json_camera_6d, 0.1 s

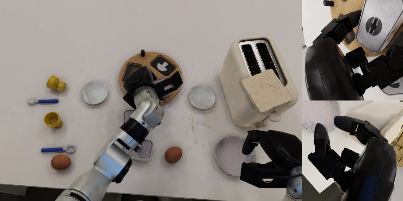R 237 139 562, -26 46 85, -10 -89 45, 20, tips 5 71 130, 4 99 126, -40 44 61. L 20 -37 728, 50 25 83, 30 85 -43, 62, tips -7 -48 133, -8 -121 135, -41 -42 56. Camera 677, 0 -45 -89
{"right": {"position": [0.237, 0.139, 0.562], "rotation": [-0.961, -0.030, -0.276, -0.103, -0.885, 0.454], "gripper": 0.020, "thumb": [0.005, 0.071, 0.130], "index": [0.004, 0.099, 0.126], "middle": [-0.040, 0.044, 0.061]}, "left": {"position": [0.020, -0.037, 0.728], "rotation": [0.814, -0.463, -0.351, 0.298, 0.851, -0.433], "gripper": 0.062, "thumb": [-0.007, -0.048, 0.133], "index": [-0.008, -0.121, 0.135], "middle": [-0.041, -0.042, 0.056]}}

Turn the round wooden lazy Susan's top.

{"right": {"position": [0.237, 0.138, 0.562], "rotation": [-0.961, -0.031, -0.276, -0.102, -0.886, 0.453], "gripper": 0.027, "thumb": [0.005, 0.072, 0.130], "index": [0.004, 0.098, 0.126], "middle": [-0.040, 0.044, 0.061]}, "left": {"position": [0.017, -0.039, 0.721], "rotation": [0.813, -0.466, -0.349, 0.301, 0.849, -0.434], "gripper": 0.069, "thumb": [-0.007, -0.049, 0.133], "index": [-0.008, -0.120, 0.135], "middle": [-0.041, -0.042, 0.056]}}
